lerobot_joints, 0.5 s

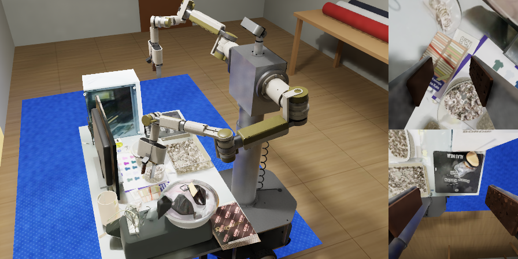R joints 26 38 -104 -70 -107 -125, 426 -381 409, -1 -3 -100, 0 -100 3, 84. L joints 10 89 -50 116 -81 89, 624 122 116, 27 17 -95, 62 -78 4, 46. Camera 866 1474 1308, -28 -78 -56, -94 34 0
{"right_j1.pos": 25.6, "right_j2.pos": 38.0, "right_j3.pos": -104.1, "right_j4.pos": -69.7, "right_j5.pos": -106.9, "right_j6.pos": -124.8, "right_grip.pos": 100, "left_j1.pos": 9.9, "left_j2.pos": 89.4, "left_j3.pos": -50.4, "left_j4.pos": 116.3, "left_j5.pos": -81.3, "left_j6.pos": 88.7, "left_grip.pos": 55}

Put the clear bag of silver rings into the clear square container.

{"right_j1.pos": 25.6, "right_j2.pos": 38.0, "right_j3.pos": -104.1, "right_j4.pos": -69.7, "right_j5.pos": -106.9, "right_j6.pos": -124.8, "right_grip.pos": 100, "left_j1.pos": 14.6, "left_j2.pos": 90.0, "left_j3.pos": -39.0, "left_j4.pos": 129.8, "left_j5.pos": -78.4, "left_j6.pos": 88.0, "left_grip.pos": 55}
